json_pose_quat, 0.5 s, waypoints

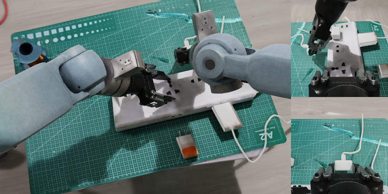R 543 -125 44, 44 2 -90, 4 -100 0, 42. L 456 -61 48, 2 -63 -78, -100 -4 0, 50. Camera 137 65 1088, 29 -6 -96, -20 -98 0
{"right": {"position": [0.543, -0.125, 0.044], "rotation": [0.005, -0.974, -0.017, -0.224], "gripper": 0.042}, "left": {"position": [0.456, -0.061, 0.048], "rotation": [0.233, 0.678, -0.654, 0.240], "gripper": 0.050}}

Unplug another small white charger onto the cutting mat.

{"right": {"position": [0.543, -0.126, 0.033], "rotation": [0.004, -0.974, -0.017, -0.225], "gripper": 0.022}}
